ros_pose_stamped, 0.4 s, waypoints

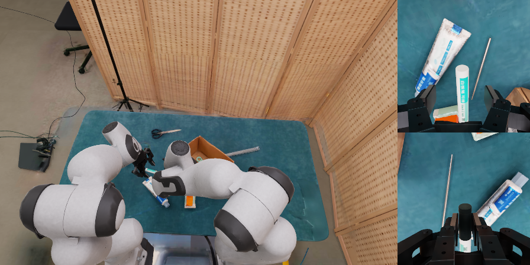R 328 73 137, 6 19 -98, -96 29 0, 15. L 355 173 144, -12 -35 -93, 95 -32 0, 56. Camera -127 -47 1245, 54 -1 -84, 2 -100 2
right_pose: {position: {x: 0.3276, y: 0.0727, z: 0.1366}, orientation: {x: -0.592, y: 0.799, z: 0.060, w: 0.084}}
right_gripper: {position: 0.0154}
left_pose: {position: {x: 0.3551, y: 0.1729, z: 0.1443}, orientation: {x: 0.800, y: 0.571, z: -0.151, w: 0.108}}
left_gripper: {position: 0.0559}

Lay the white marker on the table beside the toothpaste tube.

right_pose: {position: {x: 0.3288, y: 0.0746, z: 0.1366}, orientation: {x: -0.588, y: 0.802, z: 0.064, w: 0.084}}
right_gripper: {position: 0.0003}
left_pose: {position: {x: 0.3565, y: 0.1664, z: 0.1403}, orientation: {x: 0.791, y: 0.581, z: -0.152, w: 0.113}}
left_gripper: {position: 0.0558}
